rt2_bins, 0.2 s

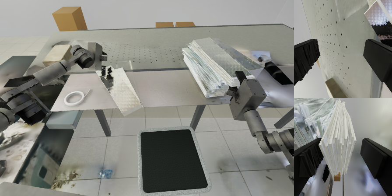R 651 -304 160, 100 -2 1, -1 1 100, 60. L 882 404 73, 78 2 -63, -63 -1 -78, 71. Base. Head 8 46. Camera 125 8 550, 69 11 -72, 14 -99 -2

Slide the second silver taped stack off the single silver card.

0 120 130 127 128 129 128 42 121 122 128 128 128 128 0 128 128 128 128 128
